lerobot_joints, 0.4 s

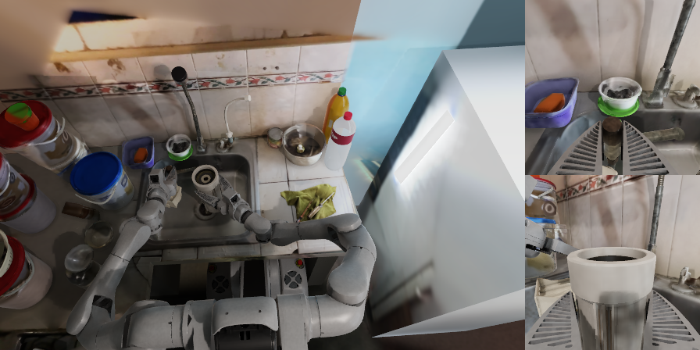R joints -26 -29 -111 -92 62 24 -33, 591 171 59, 73 66 -17, 67 -74 0, 108. L joints 87 55 8 -116 -68 31 30, 659 333 84, 88 0 -47, 0 -100 0, 27. Camera -94 -47 1230, 52 -1 -85, -6 -100 -2
{"right_j1.pos": -26.3, "right_j2.pos": -29.4, "right_j3.pos": -110.9, "right_j4.pos": -92.1, "right_j5.pos": 61.7, "right_j6.pos": 24.0, "right_j7.pos": -33.1, "right_grip.pos": 90, "left_j1.pos": 86.7, "left_j2.pos": 55.0, "left_j3.pos": 7.6, "left_j4.pos": -116.0, "left_j5.pos": -67.8, "left_j6.pos": 31.5, "left_j7.pos": 30.3, "left_grip.pos": 23}

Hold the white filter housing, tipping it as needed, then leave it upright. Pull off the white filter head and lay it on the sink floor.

{"right_j1.pos": -26.3, "right_j2.pos": -29.4, "right_j3.pos": -110.9, "right_j4.pos": -92.1, "right_j5.pos": 61.7, "right_j6.pos": 24.0, "right_j7.pos": -33.1, "right_grip.pos": 71, "left_j1.pos": 87.0, "left_j2.pos": 53.7, "left_j3.pos": 10.4, "left_j4.pos": -113.1, "left_j5.pos": -64.3, "left_j6.pos": 28.3, "left_j7.pos": 28.1, "left_grip.pos": 14}
